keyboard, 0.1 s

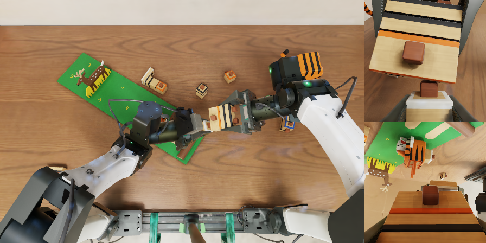R 114 584 213, -81 59 0, 9 13 -99, 63. L 68 619 196, 94 26 20, 20 2 -98, 31. Camera 784, 0 95 33, 100 0 0

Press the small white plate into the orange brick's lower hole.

R> d1 r1 w1 x41 L> s1 x31
